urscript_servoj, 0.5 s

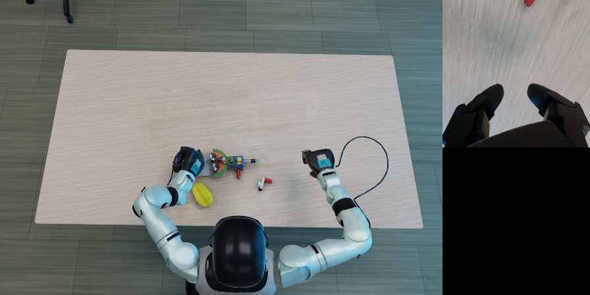R joints -65 -85 80 6 0 3 -12, 323 -262 149, 1 1 -100, 90 44 2, 30, tips -11 63 126, -11 100 124, -47 42 56. L joints -88 55 -127 -6 37 54 8, 352 196 104, 41 58 -71, 65 -73 -21, 57, tips 14 46 128, 16 114 132, 46 40 54. Camera 59 57 1200, 30 0 -95, 3 -100 1
servoj([-1.1339, -1.4893, 1.3980, 0.1118, -0.0049, 0.0528, -0.2010]) # right
rq_move(175) # right
set_thumb([-0.011, 0.063, 0.126]) # right
set_index([-0.011, 0.100, 0.124]) # right
set_middle([-0.047, 0.042, 0.056]) # right
servoj([-1.5445, 0.9637, -2.2235, -0.0978, 0.6380, 0.9500, 0.1378]) # left
rq_move(100) # left
set_thumb([0.014, 0.046, 0.128]) # left
set_index([0.016, 0.114, 0.132]) # left
set_middle([0.046, 0.040, 0.054]) # left

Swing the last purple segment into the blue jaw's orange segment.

rq_move(160) # right
servoj([-1.5952, 0.9171, -2.3549, -0.3007, 0.8104, 1.1028, 0.0048]) # left
rq_move(255) # left
set_thumb([0.008, 0.078, 0.122]) # left
set_index([0.008, 0.084, 0.125]) # left
